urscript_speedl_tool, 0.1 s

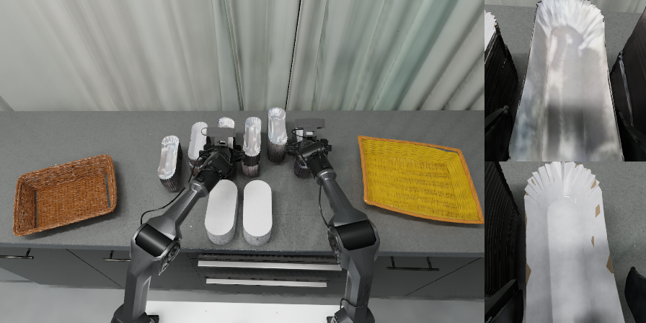R 200 876 650, 8 74 67, 100 -6 -6, 73. L -80 865 635, 0 63 78, 100 3 -2, 68. Camera 986, -2 83 56, 100 2 0

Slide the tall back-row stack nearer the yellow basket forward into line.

speedl(in_tool([0.073, -0.009, -0.057, 0.02, 0.11, 0.03]), a=5) # right
rq_move(67) # right
speedl(in_tool([0.119, 0.000, -0.086, -0.03, 0.11, -0.03]), a=5) # left
rq_move(76) # left
